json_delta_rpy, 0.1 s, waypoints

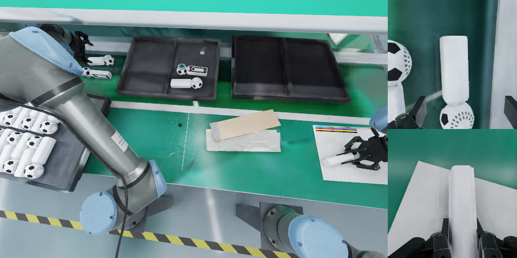R 286 -566 28, -15 43 -89, 94 34 0, 30. L 736 676 83, 40 -1 -92, 92 0 40, 88. Camera 82 5 760, 36 9 -93, 11 -99 -5

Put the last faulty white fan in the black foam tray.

{"right": {"position": {"x": 0.2, "y": 0.2, "z": -0.3}, "rotation": {"roll": -0.1, "pitch": 0.3, "yaw": -0.3}, "grip": 0.00}, "left": {"rotation": {"roll": -0.1, "pitch": -0.2, "yaw": 0.0}}}
